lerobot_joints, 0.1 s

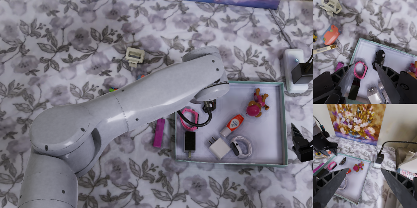R joints 13 26 -45 -132 65 15 -7, 360 -299 205, 80 22 -56, 28 -96 2, 78. L joints 25 -84 -5 -67 -147 10 80, 452 -48 77, 14 3 -99, 31 -95 1, 50. Camera 97 40 1091, 32 1 -95, 3 -100 0
{"right_j1.pos": 13.2, "right_j2.pos": 25.8, "right_j3.pos": -44.7, "right_j4.pos": -132.2, "right_j5.pos": 65.4, "right_j6.pos": 14.5, "right_j7.pos": -6.8, "right_grip.pos": 100, "left_j1.pos": 25.0, "left_j2.pos": -83.7, "left_j3.pos": -5.4, "left_j4.pos": -66.9, "left_j5.pos": -146.5, "left_j6.pos": 10.0, "left_j7.pos": 80.5, "left_grip.pos": 64}

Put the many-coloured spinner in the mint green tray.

{"right_j1.pos": 13.2, "right_j2.pos": 25.8, "right_j3.pos": -44.7, "right_j4.pos": -132.2, "right_j5.pos": 65.4, "right_j6.pos": 14.5, "right_j7.pos": -6.8, "right_grip.pos": 100, "left_j1.pos": 24.4, "left_j2.pos": -79.4, "left_j3.pos": -5.2, "left_j4.pos": -68.7, "left_j5.pos": -149.5, "left_j6.pos": 5.2, "left_j7.pos": 81.3, "left_grip.pos": 64}
